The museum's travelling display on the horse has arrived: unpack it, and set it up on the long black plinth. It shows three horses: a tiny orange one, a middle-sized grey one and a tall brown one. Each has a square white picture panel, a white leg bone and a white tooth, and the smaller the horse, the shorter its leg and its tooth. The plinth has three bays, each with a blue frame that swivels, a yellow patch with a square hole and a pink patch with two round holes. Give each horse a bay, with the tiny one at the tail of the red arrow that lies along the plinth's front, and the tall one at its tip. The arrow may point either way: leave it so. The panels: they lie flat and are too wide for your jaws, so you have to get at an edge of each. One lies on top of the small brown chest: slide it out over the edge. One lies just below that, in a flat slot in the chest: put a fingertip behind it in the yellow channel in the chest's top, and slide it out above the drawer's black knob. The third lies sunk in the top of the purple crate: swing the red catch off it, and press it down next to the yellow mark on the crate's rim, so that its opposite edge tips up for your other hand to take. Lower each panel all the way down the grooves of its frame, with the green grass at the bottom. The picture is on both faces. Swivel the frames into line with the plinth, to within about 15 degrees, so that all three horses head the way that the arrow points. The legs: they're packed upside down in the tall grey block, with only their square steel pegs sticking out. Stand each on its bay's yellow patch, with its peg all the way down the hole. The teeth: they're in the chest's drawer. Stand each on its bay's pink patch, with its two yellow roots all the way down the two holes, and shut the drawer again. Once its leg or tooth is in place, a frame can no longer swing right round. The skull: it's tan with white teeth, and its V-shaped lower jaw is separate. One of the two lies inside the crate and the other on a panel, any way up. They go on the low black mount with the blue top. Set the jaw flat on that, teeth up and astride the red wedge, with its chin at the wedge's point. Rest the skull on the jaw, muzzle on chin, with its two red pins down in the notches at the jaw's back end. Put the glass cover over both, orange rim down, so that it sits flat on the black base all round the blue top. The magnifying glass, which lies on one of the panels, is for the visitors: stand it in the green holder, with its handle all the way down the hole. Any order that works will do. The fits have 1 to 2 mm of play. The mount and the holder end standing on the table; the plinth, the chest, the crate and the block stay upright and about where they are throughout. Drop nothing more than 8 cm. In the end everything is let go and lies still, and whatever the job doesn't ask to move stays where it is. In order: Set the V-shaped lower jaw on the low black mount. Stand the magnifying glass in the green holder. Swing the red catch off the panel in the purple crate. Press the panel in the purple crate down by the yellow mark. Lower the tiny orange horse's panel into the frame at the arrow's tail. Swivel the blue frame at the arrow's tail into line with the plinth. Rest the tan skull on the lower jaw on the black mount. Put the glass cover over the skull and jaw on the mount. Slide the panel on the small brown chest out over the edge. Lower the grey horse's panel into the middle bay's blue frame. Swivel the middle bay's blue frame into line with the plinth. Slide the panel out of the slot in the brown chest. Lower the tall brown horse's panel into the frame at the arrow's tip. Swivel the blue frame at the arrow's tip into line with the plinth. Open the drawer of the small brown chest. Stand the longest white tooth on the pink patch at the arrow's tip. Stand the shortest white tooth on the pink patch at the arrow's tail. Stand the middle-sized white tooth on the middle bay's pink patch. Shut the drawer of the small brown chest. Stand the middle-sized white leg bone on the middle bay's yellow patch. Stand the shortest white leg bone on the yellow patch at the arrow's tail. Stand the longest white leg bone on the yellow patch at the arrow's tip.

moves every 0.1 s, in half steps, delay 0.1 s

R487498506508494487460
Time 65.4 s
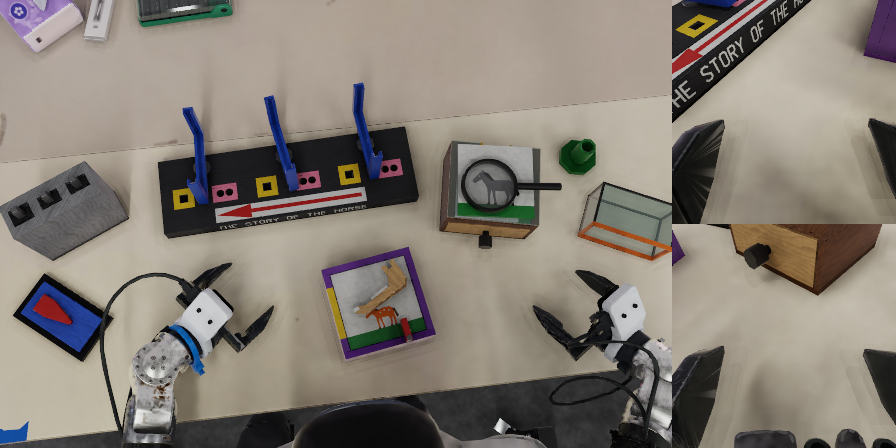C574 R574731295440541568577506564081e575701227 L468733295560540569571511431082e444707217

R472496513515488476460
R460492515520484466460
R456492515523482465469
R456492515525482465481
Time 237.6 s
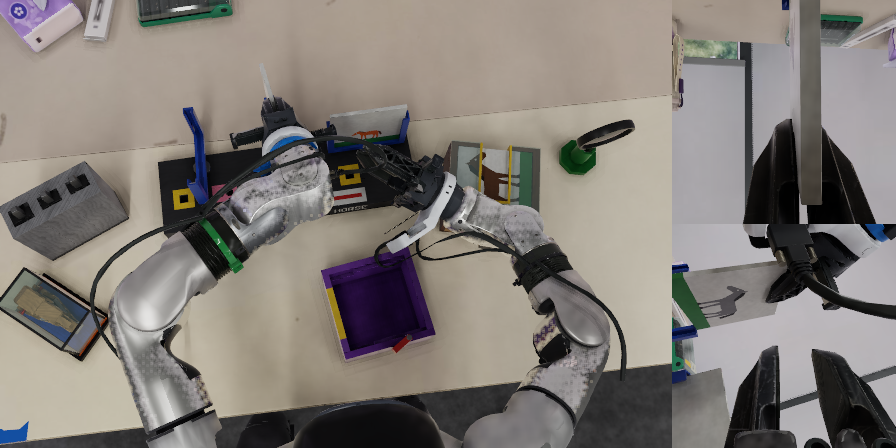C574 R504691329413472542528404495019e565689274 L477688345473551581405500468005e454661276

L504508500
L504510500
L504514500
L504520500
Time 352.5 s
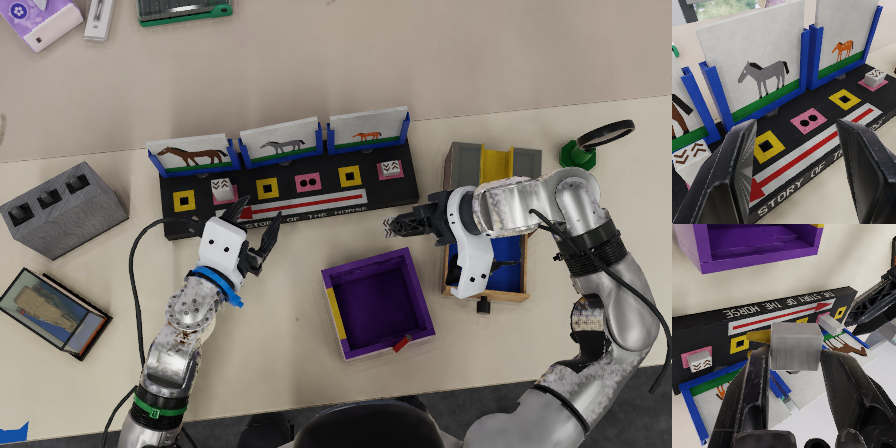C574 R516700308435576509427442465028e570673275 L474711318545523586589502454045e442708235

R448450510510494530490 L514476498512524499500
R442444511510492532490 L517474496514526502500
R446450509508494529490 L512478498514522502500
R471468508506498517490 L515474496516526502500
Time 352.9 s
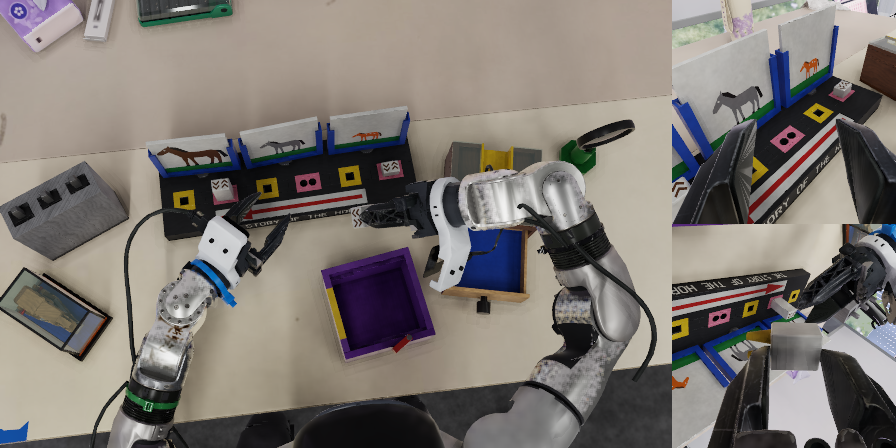C574 R506692309423563508440431459028e567675278 L478707317558517579580505440045e440706236

R491482507505500509490 L519470492516532502500
R496490503 L520464488518538502500
R496492501 L520466486520538502500
R498494502 L520466486520538502500
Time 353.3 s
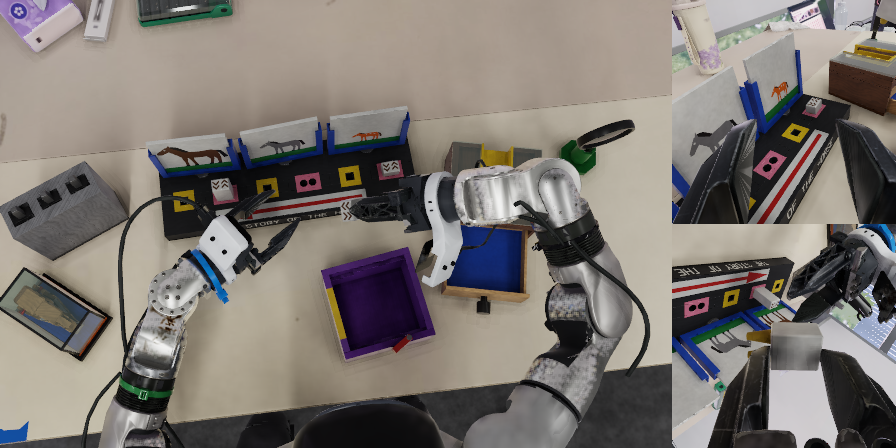C574 R504690310420559509444429457028e565675279 L483701315574511567566512426045e439704239

R498494500 L520466486520538502500
R498496500 L520466484520538504500
R498496500 L518468484520536502500
Re504490499 L509478491514522502500
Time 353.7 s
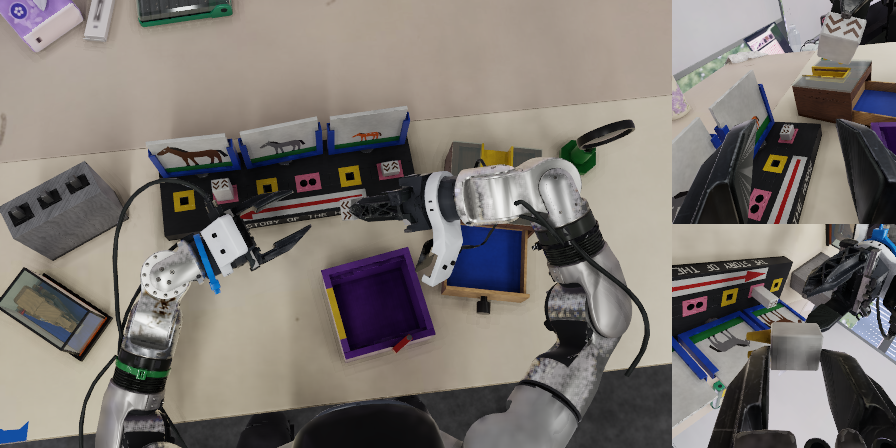C574 R504689310419558509444429457028e565675279 L488696312588505548546522414045e439702244

Re504488499 L507480493512520501500
L509480491512520501500
L509478491512520501500
L503486494508514501500
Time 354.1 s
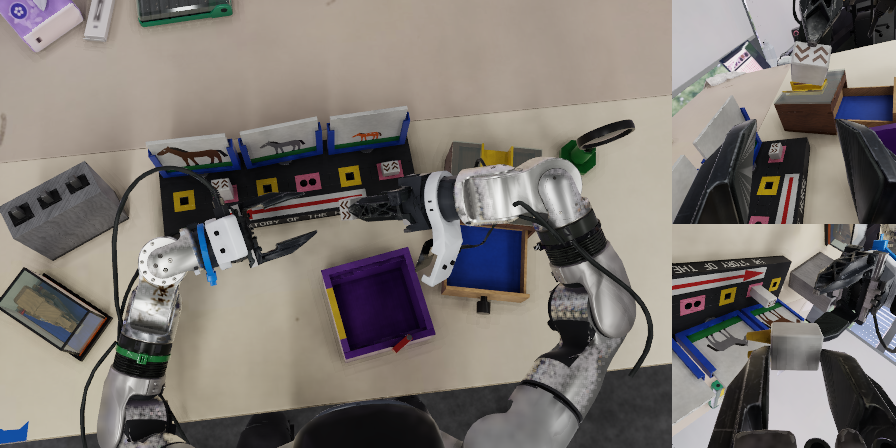C574 R504689310419558509444429457028e566674279 L490692309594503535532530410045e439701248

L502486496508512501500
L502484496508512499500
L504480497510514499500
L505480495510514499500
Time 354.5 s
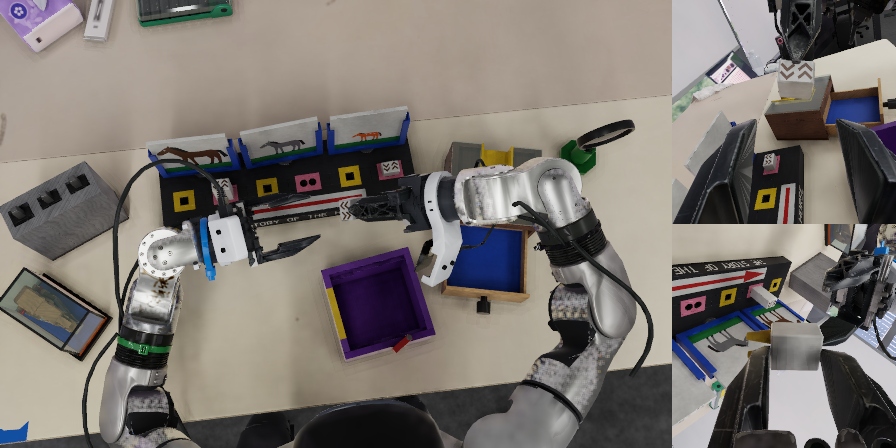C574 R504689310419558509444429457028e566674278 L492691308596503526524534409045e440700250

L505482495508514497500
L500486498504508497500
L498488502
L496490503
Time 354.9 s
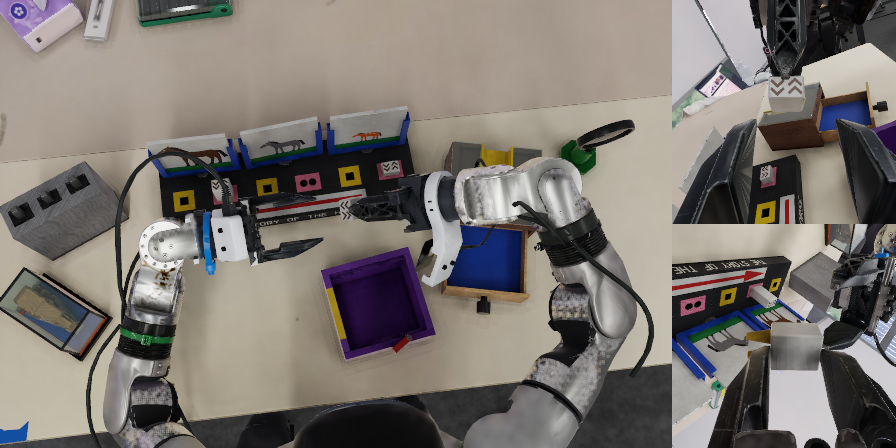C574 R504689310419558509444429457028e566674278 L493689307598503519517537409045e441699252

L496490503
L496492503
L496490503
L496492503
L496494501
L498498502
